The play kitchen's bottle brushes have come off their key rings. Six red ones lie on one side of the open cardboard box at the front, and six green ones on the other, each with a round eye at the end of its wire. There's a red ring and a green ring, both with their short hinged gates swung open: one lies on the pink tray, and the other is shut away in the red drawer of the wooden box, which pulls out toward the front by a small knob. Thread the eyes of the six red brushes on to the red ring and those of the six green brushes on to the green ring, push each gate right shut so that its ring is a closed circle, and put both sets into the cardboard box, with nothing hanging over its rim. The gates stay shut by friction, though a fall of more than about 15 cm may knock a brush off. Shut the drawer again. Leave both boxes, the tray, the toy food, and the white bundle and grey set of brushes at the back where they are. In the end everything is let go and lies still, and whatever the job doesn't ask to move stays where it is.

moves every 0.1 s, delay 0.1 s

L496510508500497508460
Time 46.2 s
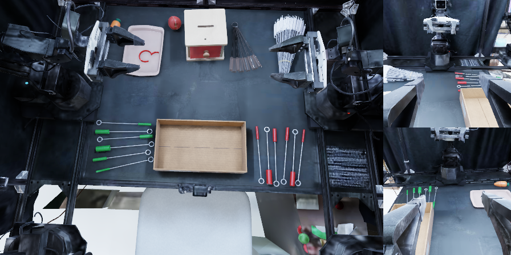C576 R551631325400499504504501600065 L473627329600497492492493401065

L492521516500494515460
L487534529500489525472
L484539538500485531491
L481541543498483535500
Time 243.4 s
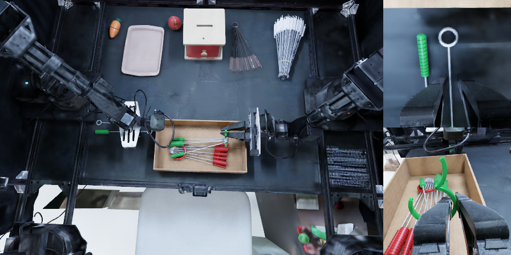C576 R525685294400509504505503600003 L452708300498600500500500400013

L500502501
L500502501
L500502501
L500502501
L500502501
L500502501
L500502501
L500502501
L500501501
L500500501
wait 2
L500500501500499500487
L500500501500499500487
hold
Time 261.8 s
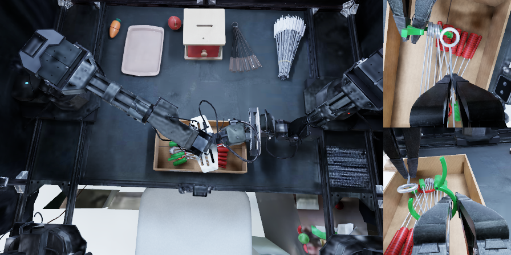C576 R525685294400508505505503600003 L517681280529596506520500402001

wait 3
L500500499
L499502500
L500506500
L500510500501500501499
L499512501
L499516501501499503499
L499520501501499503499
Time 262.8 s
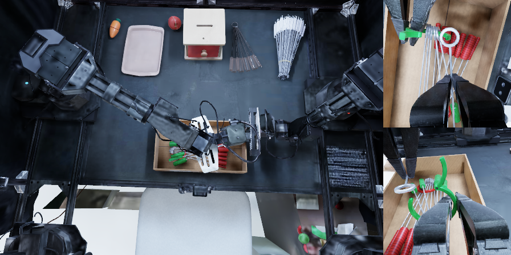C576 R525685294400508505505503600003 L518681280530595505520499402001

L500522501501499503499
L501524501501499503499
L500525503501499503499
L500521503501499503499
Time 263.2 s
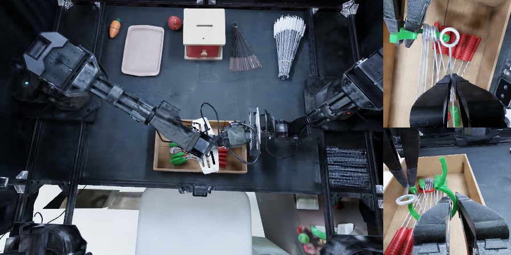C576 R525685294400509504505503600003 L518684279529596505520499402001

L499518504501498503499
L499516504501498503499
L499513504501498502499
L499512504
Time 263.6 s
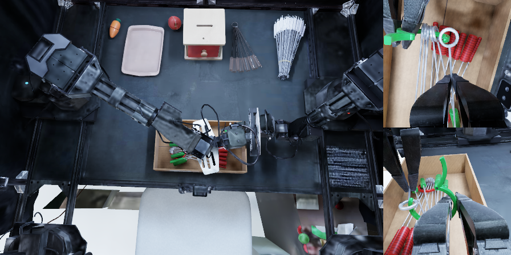C576 R525685294400509504504503600003 L519686279528596505519500402001

L499512504
L499510504
L499507503
L499504503
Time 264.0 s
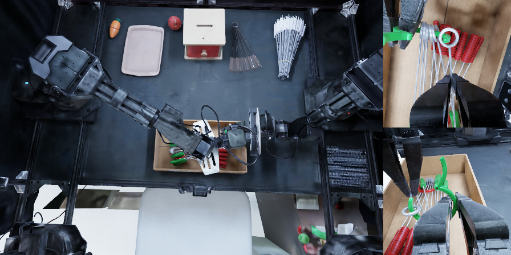C576 R525685294400509504504503600003 L519689279527596506520500402001

L499503503
L499502502
hold
hold
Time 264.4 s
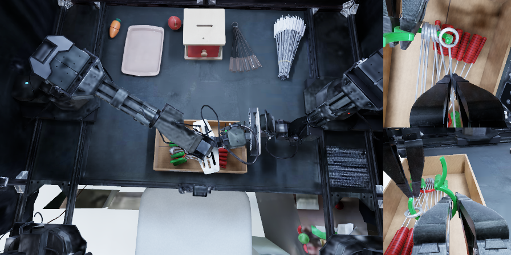C576 R525685294400509504505503600003 L518689280527596506521501402001

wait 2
L500499500500500500514
L500500500500500500513
L500500499500500500509
hold
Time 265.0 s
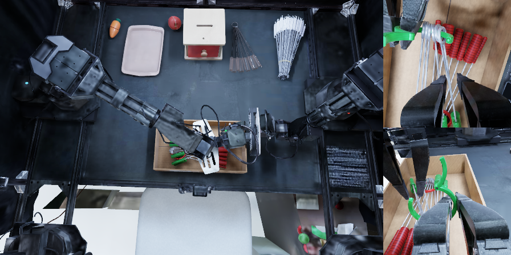C576 R525685294400509504505503600003 L518689280527596507521501402012

hold
hold
L493487501499502498500
L486476503498503497500
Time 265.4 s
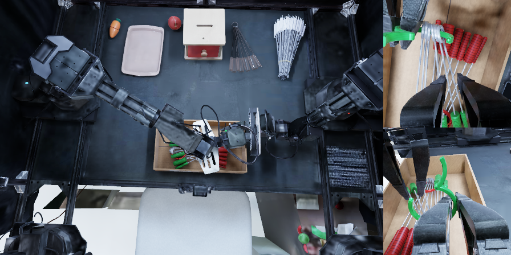C576 R525685294400509504505503600003 L518690280526596507521501402013

L491469510494510484487
L498468515490518472487
L507476521490523464500
L511481524490524462500
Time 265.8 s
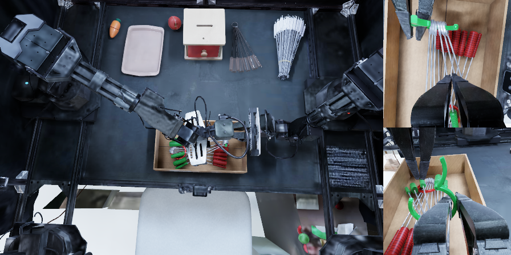C576 R525685294400509504505503600003 L516683284545589494506491401000

L512486524496522460500
L513486525499518457500
L519487518503513463500
L527487515504506469500
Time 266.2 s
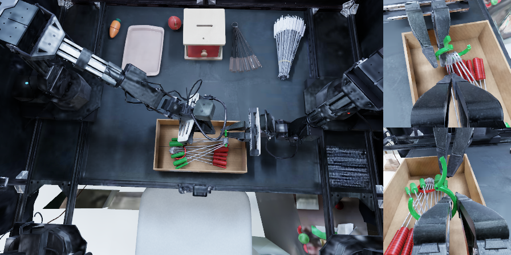C576 R525685294400509504505503600003 L522678293579554472471493405000

L528495509502501483500
L527500505501499493500
L519499500
L511497499
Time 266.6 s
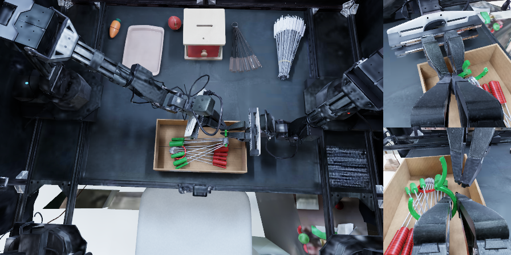C576 R525685294400509504505503600003 L529678296586543472469498405000

L506497499
L505497499
L504497499
L504497499
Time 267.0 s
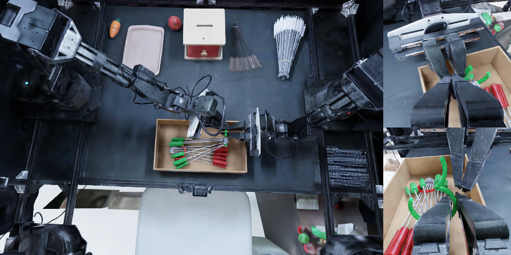C576 R525685294400509504505503600003 L531678296586543472470499405000

L503498499
L502498499
hold
hold
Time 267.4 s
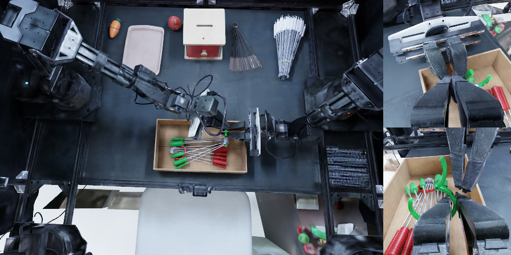C576 R525685294400509504505503600003 L532677295586542472470499405000

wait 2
L500495499
L499491497
L498488494
L498483492
L498481488
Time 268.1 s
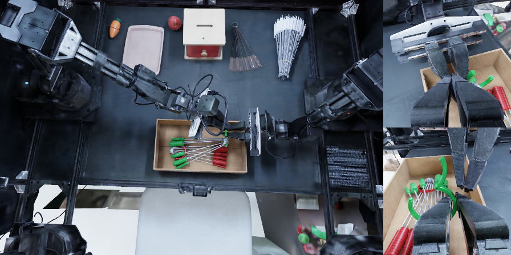C576 R525685294400509504505503600003 L532676296586543473471499404000

L498482485
L498483483
L498485482
L498487478
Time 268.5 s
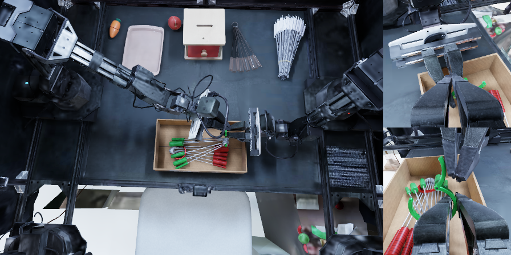C576 R525685294400509504504503600003 L532674294586543474471499404000

L498489476498502498500
L498492476498503498500
L498496476499503499500
L498502478
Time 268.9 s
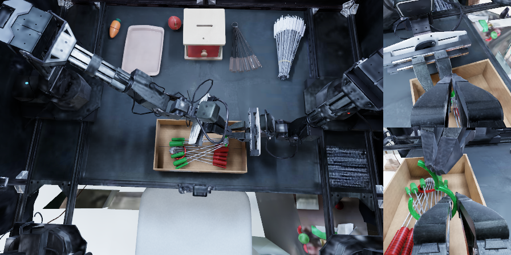C576 R525685294400509504504503600003 L532671289587542473471499404000

L498507480
L498509484
L498510486
L498510489
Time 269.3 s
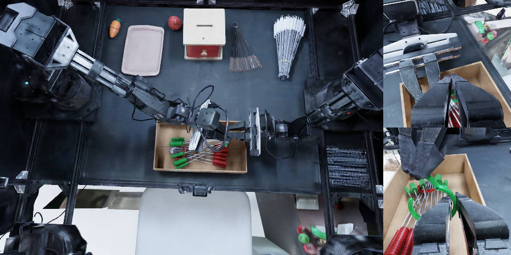C576 R525685294400509504505503600003 L532673285587541472470498404000

L497512489
L497513491
L497513491
L497514493
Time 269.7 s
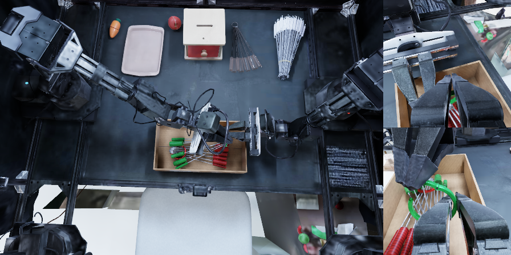C576 R525685294400509505505503600003 L533675284587541472470499405000

L497513495
L497515496
L497515497
L496514497
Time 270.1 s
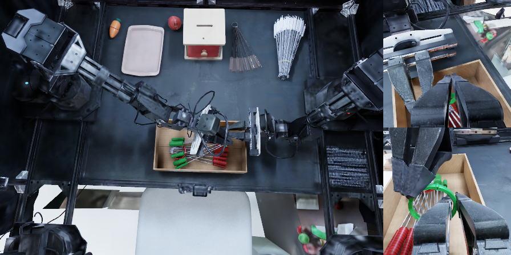C576 R525685294400509505505503600003 L533676283587539472470499405000

L496512497
L495512498500500503500
L495512498500500503500
L495512498500500503500
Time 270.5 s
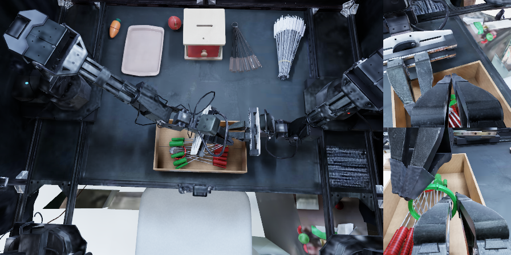C576 R525685294401509505505503600003 L534676283588538472470499405000

L495513498500500504500
L495512499500500504500
L495512498501501504500
L492505495501502503500
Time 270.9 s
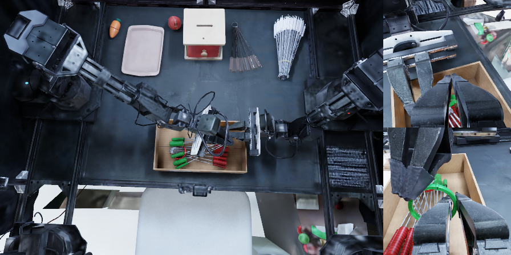C576 R525685294401509505505502600003 L534676283588538472470499405000

L490498493500502503500
L479496490500503503500
L469495488499504502500
L457489494499506504540
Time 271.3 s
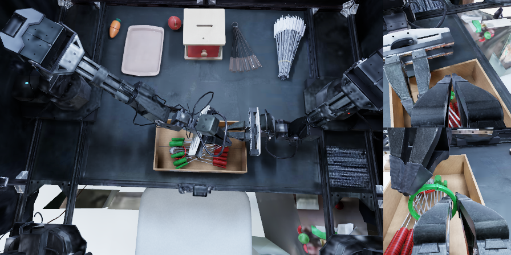C576 R525684294400508505505502600003 L531676282587541471469498405000

L450481502500507506540
R499504499501492492498 L444474514502506509529
R497506497502483486498 L441471521504504511510
R497509499503479479498 L443471526506501510500
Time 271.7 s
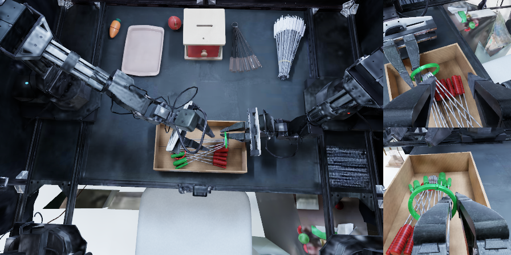C576 R524685293401513498498502600003 L514668283581547465462496408038

R498511498504479475498 L445474527507499510500
R501514494505483473498 L457483521505498508500
R500513491506488475498 L467491516504498506500
R499512489507493476498 L481500509503499504500
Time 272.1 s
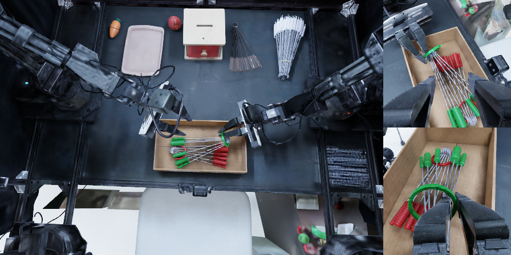C576 R524690292412542478477504597003 L499657291577555468463498407038

R499511490508496477498 L489505504502500503500
R498510489507497477498 L494508501
R498509487507497478498 L495507500
R498508487507497480498 L495507500
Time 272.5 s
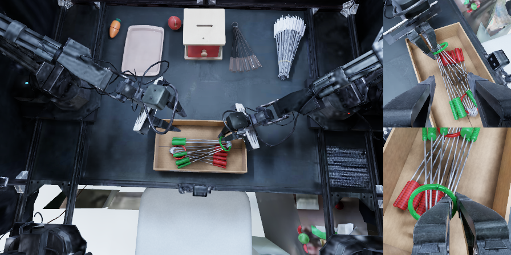C576 R524695289430568477473504596003 L497656293576557470464499407038

R499509488507497481498 L495507500
R499506491504498488498 L496506500
R498502494502498495498 L498503499
R498500495 L499501499
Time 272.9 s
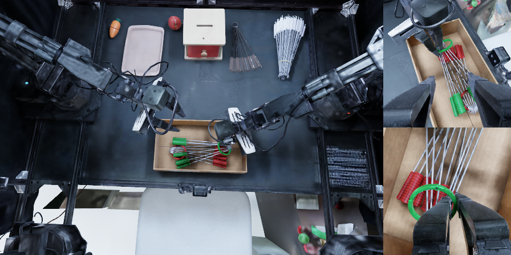C576 R525698287446582481471503596003 L496657293576558470464499407038

R498499495
R497499496
R497499496
R498499496
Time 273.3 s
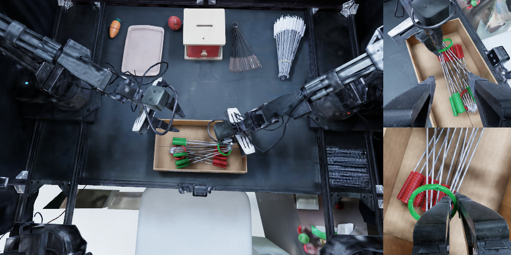C576 R525698286446582480470503595003 L495658293575558470464499407038

R499499497
hold
hold
hold
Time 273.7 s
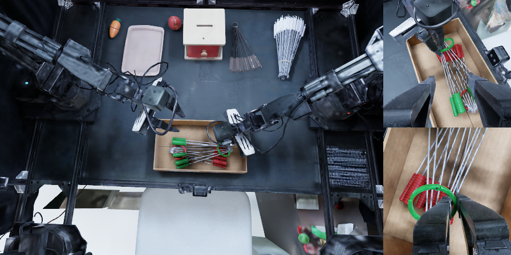C576 R524698286446582480470503595003 L495658293575558470464499407038

hold
R500500501500500500515
R500500501500500500515
R500500500500500500511
hold
